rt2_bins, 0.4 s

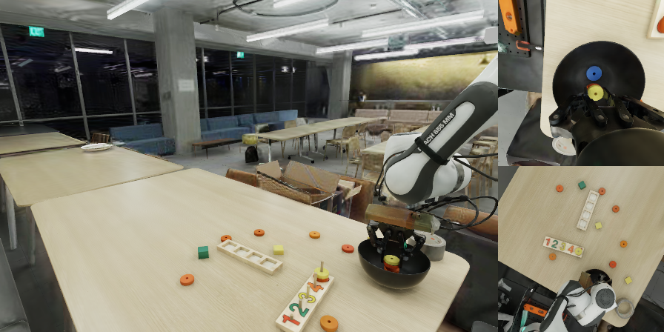R 393 -170 40, -2 1 -100, 99 16 -2, 37. Camera 198 563 485, 68 -68 -26, -71 -70 -2

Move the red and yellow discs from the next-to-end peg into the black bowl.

0 128 128 128 128 129 129 98
